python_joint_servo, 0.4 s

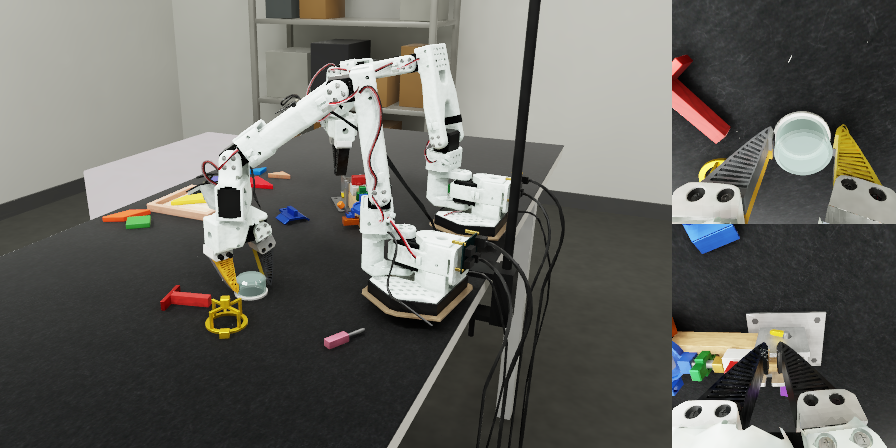R joints 10 17 -3 77 -39, 223 -169 65, 1 1 -100, 60 -80 0, 0. L joints -29 10 26 54 -135, 170 181 17, 1 0 -100, -42 -91 -1, 35. Camera -224 738 340, 42 -84 -35, -89 -45 0
right.servo_j([0.180, 0.288, -0.059, 1.342, -0.682])
right.gripper.move(0.000)
left.servo_j([-0.512, 0.177, 0.451, 0.943, -2.362])
left.gripper.move(0.035)

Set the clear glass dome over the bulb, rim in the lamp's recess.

right.servo_j([0.223, 0.282, -0.057, 1.345, -0.682])
left.servo_j([-0.483, 0.149, 0.420, 1.004, -2.362])
left.gripper.move(0.000)
